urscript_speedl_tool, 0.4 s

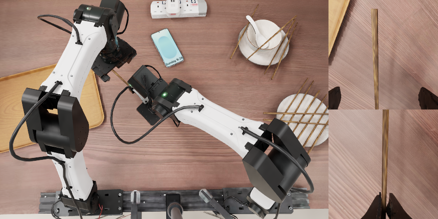R -46 795 256, -24 94 23, 71 1 71, 4. L -150 762 368, 1 100 -1, 71 0 70, 79. Camera 889, -1 95 30, 100 1 0

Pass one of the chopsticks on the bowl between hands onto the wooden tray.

speedl(in_tool([0.003, -0.004, -0.002, 0.02, 0.02, 0.00]), a=5) # right
rq_move(255) # right
speedl(in_tool([0.000, -0.001, 0.028, 0.00, -0.01, 0.00]), a=5) # left
rq_move(103) # left
